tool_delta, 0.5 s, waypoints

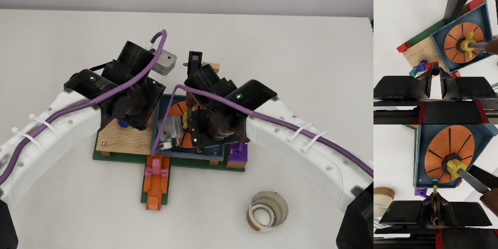R 110 751 359, -13 96 27, -21 -29 93, 9. L -67 735 383, 24 85 46, 87 3 -50, 21. Camera 863, 4 90 44, 100 -4 0

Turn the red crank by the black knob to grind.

R500500500500500500491 L469488482498498497480
